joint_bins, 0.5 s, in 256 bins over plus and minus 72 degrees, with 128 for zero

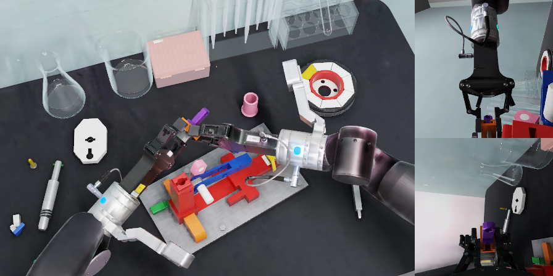R joints 39 37 -51 -80 124 30 4, 532 -1 179, 45 87 -17, 9 -24 -97, 22. L joints -47 30 79 -57 38 -22 47, 546 27 175, 55 -80 26, 10 -24 -97, 30. Camera 93 86 1089, 42 -10 -90, -23 -97 0

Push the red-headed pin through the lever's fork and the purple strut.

128 128 128 128 128 128 128 0 130 133 128 125 129 128 131 108
